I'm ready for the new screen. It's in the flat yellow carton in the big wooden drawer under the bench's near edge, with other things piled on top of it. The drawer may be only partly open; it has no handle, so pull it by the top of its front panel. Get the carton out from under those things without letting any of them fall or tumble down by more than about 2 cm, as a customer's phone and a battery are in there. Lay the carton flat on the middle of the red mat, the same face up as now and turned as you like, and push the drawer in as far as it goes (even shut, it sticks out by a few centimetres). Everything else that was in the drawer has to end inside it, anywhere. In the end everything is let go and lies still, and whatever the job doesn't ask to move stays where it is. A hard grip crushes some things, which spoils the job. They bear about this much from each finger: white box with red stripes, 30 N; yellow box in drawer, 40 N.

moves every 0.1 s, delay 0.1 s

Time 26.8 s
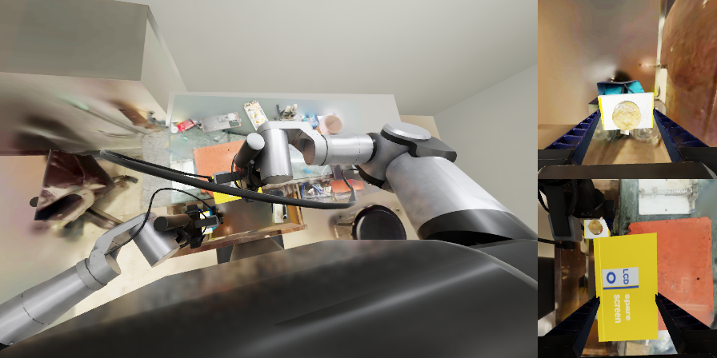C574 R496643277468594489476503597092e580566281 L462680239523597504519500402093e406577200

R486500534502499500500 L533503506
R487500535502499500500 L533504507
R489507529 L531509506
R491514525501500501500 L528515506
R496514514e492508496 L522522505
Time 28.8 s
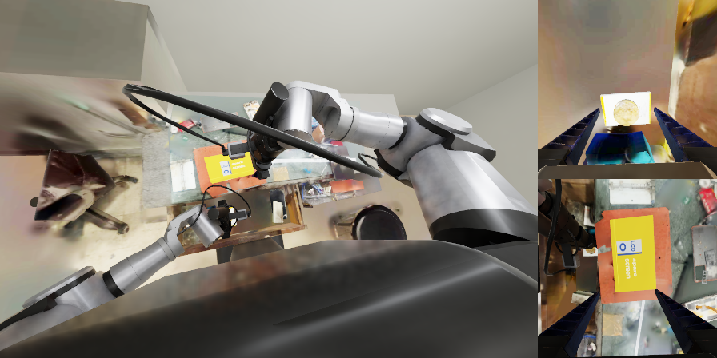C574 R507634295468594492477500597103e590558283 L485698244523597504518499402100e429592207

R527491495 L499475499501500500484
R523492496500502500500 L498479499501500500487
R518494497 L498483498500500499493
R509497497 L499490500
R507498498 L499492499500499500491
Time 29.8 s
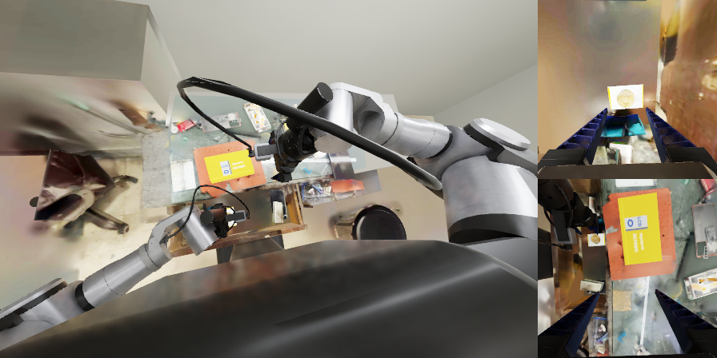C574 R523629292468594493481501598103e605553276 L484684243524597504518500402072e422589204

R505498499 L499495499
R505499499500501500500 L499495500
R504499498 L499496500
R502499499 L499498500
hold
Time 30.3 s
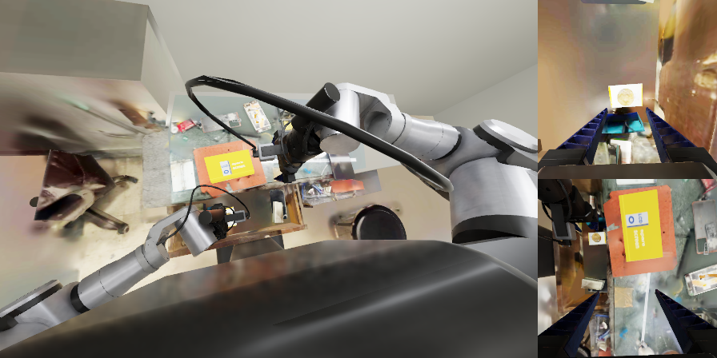C574 R526628292468594494482501598103e607551275 L483681243524597504518500402072e420588204

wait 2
L494489496500500499491
L489479494500500498491
L486474493500500498485
L486471493501501498489
L485470491501501497483
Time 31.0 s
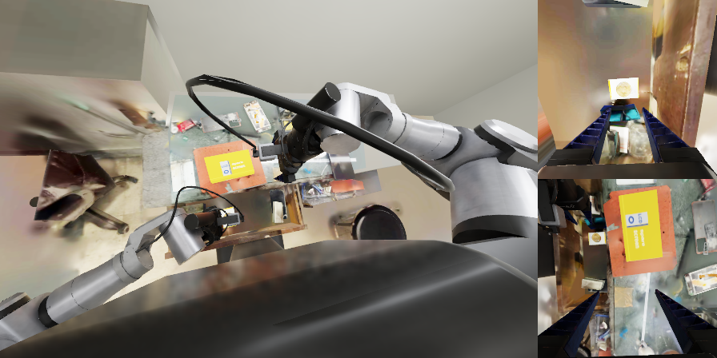C574 R526628292467594494482501598103e607551275 L478673241526597504518499402056e413583201

L486470490500500497488
L485473488501500497483
L484476484501501497488
L483483477500501497487
L484488475501500497493
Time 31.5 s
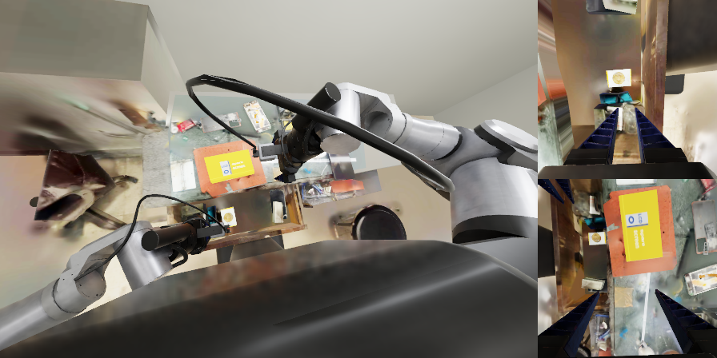C574 R526628292467594494482501598103e607551275 L469660233530595505517499401030e401569194

L484494470501500497491
L484497469500500497494
L484499468500500497492
L484499469501500498494
L483500467500500498492
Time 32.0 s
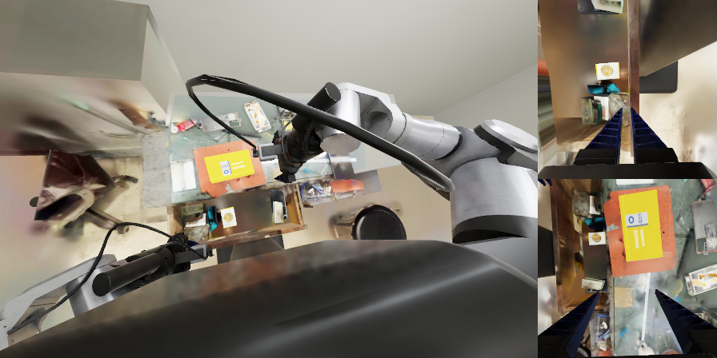C574 R526628292467594494482501598103e607551275 L461657219536593506517500401016e394552186

L484500468499500497495
L483505469500500498495
L484510471500501498500
L489521480
L493531491
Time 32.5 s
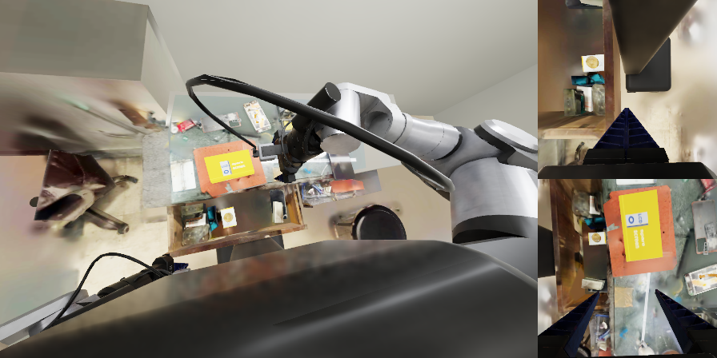C574 R526628292467594494482501598103e607551275 L453660204540592506517499401002e392541182

L497530504
L497526510
L498514517501500500500
L498504519
L496501526504500501500
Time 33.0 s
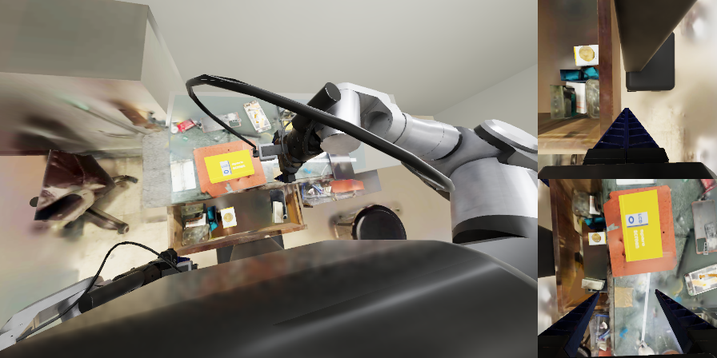C574 R526628292467594494482501598103e607551275 L451671207540591506517498402002e393550185

L494500536507501501505
L493500543508501501506
L492500544508500501506
L493500541508500501505
L494500540508500501505
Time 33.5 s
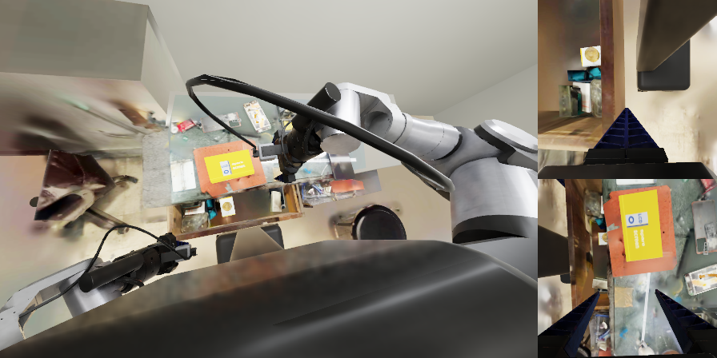C574 R526628292467594494482501598103e607551275 L448671223539591514517508402001e392552189

L494500539507500501505
L494499540507501501505
L495499537507501501505
L496499533506500501505
L497499524503500500505
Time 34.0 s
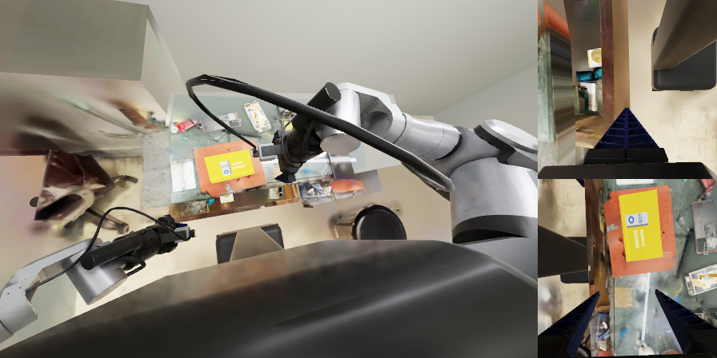C574 R526628292467594494482501598103e607551275 L446671240537590523517518403002e392555194

L498499519501500500505
L498500516
L498500515
L500499500
L503497486
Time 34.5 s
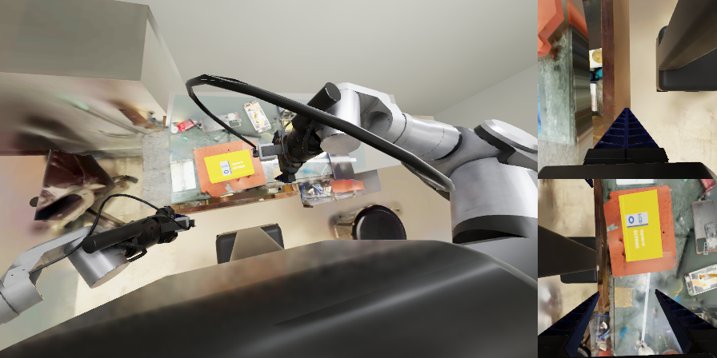C574 R526628292467594494482501598103e607551275 L445671246537590524517519403002e392555198

L504485482498500499516
L504475484495500498516
L502469493495501499526
L503468494494501499518
L503469497494500499524
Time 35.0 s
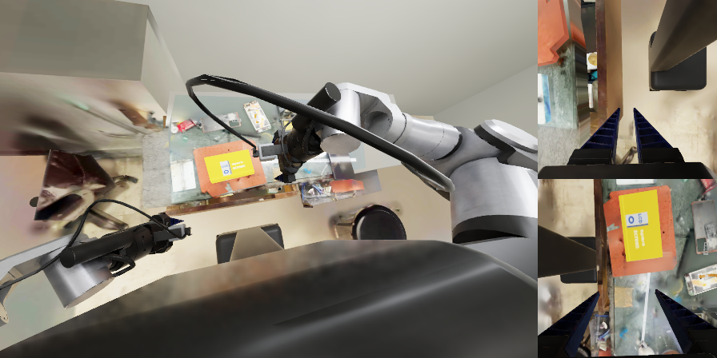C574 R526628292467594494482501598103e607551275 L445661239538591518517512402030e389546197

L503472497495500499516
L502484499498501499508
L501495501
hold
hold
